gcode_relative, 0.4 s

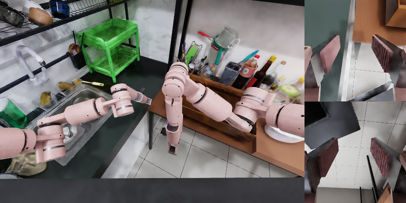R 292 -112 154, -7 -17 -98, 92 -39 0, 47. L 580 32 136, 56 -23 -80, -38 -93 0, 46. Base. Camera 61 4 711, 66 -2 -75, -1 -100 2

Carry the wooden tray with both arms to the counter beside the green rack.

T1 G91 G1 X0.0 Y0.0 Z0.0 A0.0 B0.0 C0.0 S45.4
T2 G91 G1 X0.0 Y0.0 Z0.0 A0.0 B0.0 C0.0 S45.1
M100 (base) 17.4 -10.1 -0.4
